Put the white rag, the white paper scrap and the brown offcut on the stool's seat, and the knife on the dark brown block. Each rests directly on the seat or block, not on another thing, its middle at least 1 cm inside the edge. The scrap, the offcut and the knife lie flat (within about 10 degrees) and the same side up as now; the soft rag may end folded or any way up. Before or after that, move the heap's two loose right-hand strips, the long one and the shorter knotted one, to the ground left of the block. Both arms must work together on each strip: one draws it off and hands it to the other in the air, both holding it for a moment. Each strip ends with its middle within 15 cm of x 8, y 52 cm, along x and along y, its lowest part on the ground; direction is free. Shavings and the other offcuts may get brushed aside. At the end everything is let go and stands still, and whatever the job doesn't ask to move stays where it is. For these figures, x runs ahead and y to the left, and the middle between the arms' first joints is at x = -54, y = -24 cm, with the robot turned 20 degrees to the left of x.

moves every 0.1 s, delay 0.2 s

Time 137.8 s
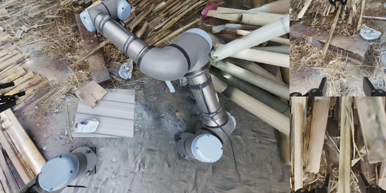C570 R476659438517594530566512425048 L382623304542560568578514439060

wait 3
R500508502
R502523506500501501500
R504531507
R504530506
R503523504
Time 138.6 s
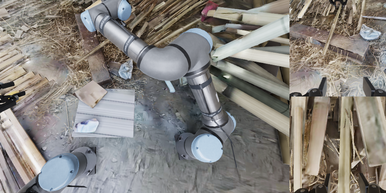C570 R477660439518594531565512425048 L382623304542560568578514439060

R502514502
R501509501
R500506500
R500504500
R500503500
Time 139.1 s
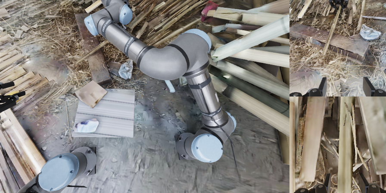C570 R478665440517594531565513425048 L382623304542560568578514439060

R500502500
hold
hold
hold
R500498500500501500460
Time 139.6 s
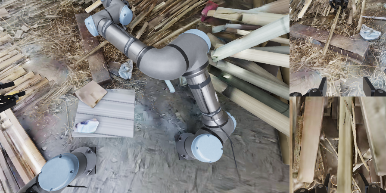C570 R478667440518594530565512425048 L382623304542560568578514439060

R500498500500501500460
R500498500500501500460
hold
R500499500500500500464
R500500500500500500477
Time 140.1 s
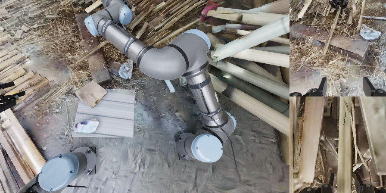C570 R478666440518594530564512424023 L382623304542560568578514439060

R500500500500500500477
R486498490500499501477
R450492460499496503490
R402483415497492507490
R408483419497493506490
R375475376495490509490
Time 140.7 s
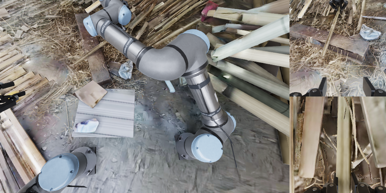C570 R471666435516594530565512425023 L382623304542560568578514439060

R404480400495492507490
R429485423496494505490
R410480386494491507490
R431484409495493505490
R407477359493490507490
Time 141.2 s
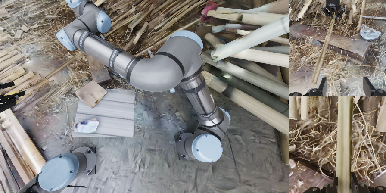C570 R441660407507596526570514430023 L382623304542560568578514439060

R429481386494492506490
R448486412496494504490
R443482388494493505490
R442481374493492505490
R452483391494493504490
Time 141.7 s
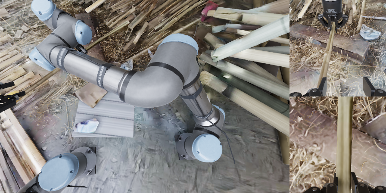C570 R418655371499598520575514436023 L382623304542560568578514439060

R461485404495494503490
R476490437497496502490
R487493461498497501490
R493496478
R497497489
